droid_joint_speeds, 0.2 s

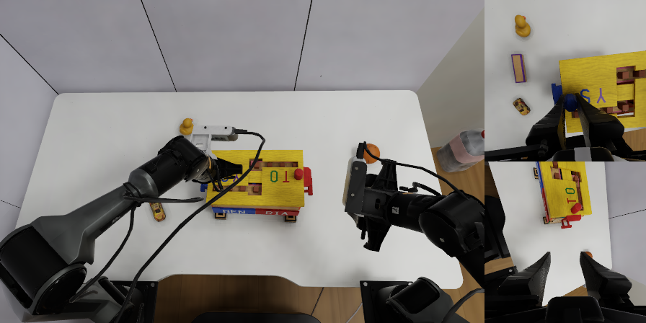R joints 29 52 -47 0 60 -51, 191 -201 240, 40 24 -89, 91 -22 35, 55. L joints -39 93 -63 8 50 -40, 289 107 153, 25 -9 -96, -5 -100 8, 20. Camera 12 8 854, 40 3 -92, 0 -100 -4

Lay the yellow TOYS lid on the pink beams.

[0.00, 0.00, 0.00, 0.00, 0.00, 0.00, 0.44, -0.04, 0.03, -0.02, 0.08, 0.04, -0.08, 1.00]
